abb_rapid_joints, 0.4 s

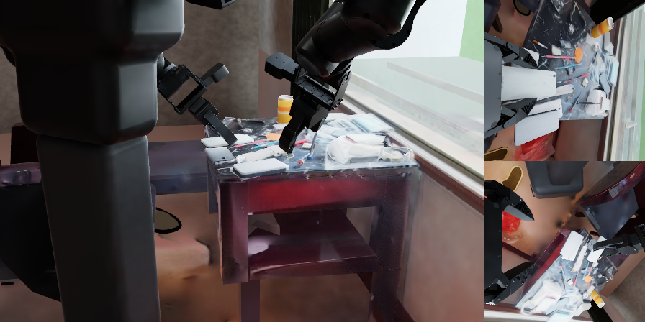R joints 53 -76 -24 -138 -14 33 30, 324 -279 133, 37 37 -85, 92 -25 29, 94. L joints -35 27 -53 -100 57 56 23, 480 -10 61, 49 -41 -77, -63 -77 0, 71. Camera -676 -669 484, 83 44 -34, 47 -88 0
T_ROB_R: MoveAbsJ [52.9,-75.7,-23.6,-138.4,-14.0,33.1,29.8], vmax, fine, tool0;
T_ROB_R: g_MoveTo 94.4;
T_ROB_L: MoveAbsJ [-35.0,27.1,-53.3,-100.3,57.5,56.2,23.4], vmax, fine, tool0;
T_ROB_L: g_MoveTo 71.0;

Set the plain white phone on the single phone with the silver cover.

T_ROB_L: MoveAbsJ [-35.5,30.7,-55.1,-95.7,52.9,50.2,15.3], vmax, fine, tool0;
T_ROB_L: g_MoveTo 57.9;
